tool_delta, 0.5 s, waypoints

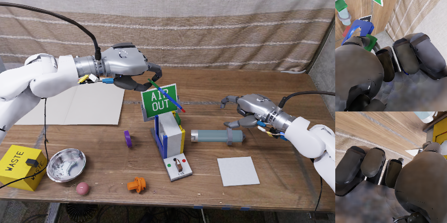R 213 644 553, -63 75 21, 5 30 -95, 51, tips -18 -136 238, -16 -195 238, 4 -138 136, 28 -137 128, 36 -151 114. L -35 472 527, 40 86 32, 62 -51 60, 5, tips -48 160 216, -47 172 217, -24 140 124, -1 144 121, 16 150 113. Camera 824, 1 75 66, 100 -1 0

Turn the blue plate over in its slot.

R435497488513481488491t501496499i502505499 L508481514477475474495t500499500i500500500l500500500
